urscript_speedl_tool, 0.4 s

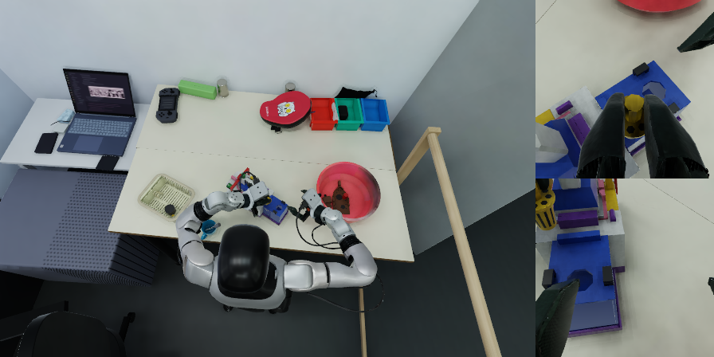R 124 957 420, -66 43 61, 68 -1 74, 81. L 17 930 410, 74 59 33, 37 5 -93, 10. Camera 1083, 2 88 47, 100 -2 0

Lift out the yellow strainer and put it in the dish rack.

speedl(in_tool([-0.066, -0.073, 0.078, 0.23, -0.16, -0.10]), a=5) # right
rq_move(1) # right
speedl(in_tool([-0.181, -0.102, -0.177, -0.23, -0.70, 0.53]), a=5) # left
rq_move(255) # left
